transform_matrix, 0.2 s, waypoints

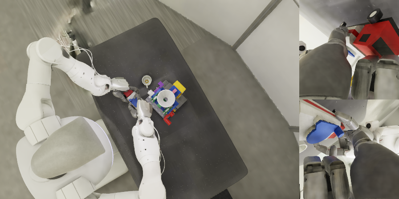R 385 121 129, -25 60 -76, -92 -39 0, 32, tips -49 -77 196, -46 -116 195, -23 -77 97, -4 -81 91, 15 -88 82. L 392 160 73, 13 -57 -81, 97 23 0, 66, tips -52 61 200, -52 141 199, -21 75 100, -1 76 94, 18 83 84. Camera 385 -87 1322, 8 14 -99, 87 -50 0
right matrix: 0.298 -0.921 -0.252 0.385 -0.700 -0.390 0.598 0.121 -0.649 -0.002 -0.761 0.129; gripper: 0.032; thumb: -0.049 -0.077 0.196; index: -0.046 -0.116 0.195; middle: -0.023 -0.077 0.097; ring: -0.004 -0.081 0.091; little: 0.015 -0.088 0.082
left matrix: -0.182 0.974 0.132 0.392 0.790 0.225 -0.570 0.160 -0.585 0.000 -0.811 0.073; gripper: 0.066; thumb: -0.052 0.061 0.200; index: -0.052 0.141 0.199; middle: -0.021 0.075 0.100; ring: -0.001 0.076 0.094; little: 0.018 0.083 0.084

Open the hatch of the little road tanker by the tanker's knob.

right matrix: 0.297 -0.921 -0.251 0.384 -0.702 -0.389 0.596 0.124 -0.647 -0.001 -0.762 0.124; gripper: 0.031; thumb: -0.049 -0.076 0.196; index: -0.045 -0.115 0.195
left matrix: -0.183 0.974 0.133 0.392 0.791 0.226 -0.569 0.160 -0.584 0.001 -0.811 0.073; gripper: 0.023
